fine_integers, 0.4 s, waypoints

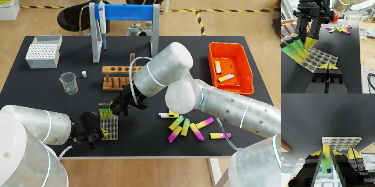R 643 117 45, -1 65 -76, -100 -3 -1, 30. L 550 138 20, 31 -64 -71, -90 -43 -1, 0. Camera 66 24 859, 63 -2 -78, -2 -100 1
64334,11656,4548,-18395,17812,6677,2980,54973,13828,2045,21746,-13874,9121,0

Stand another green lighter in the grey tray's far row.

64384,9806,7718,-18377,17785,6680,2935,54973,13828,2046,21755,-13852,9095,0
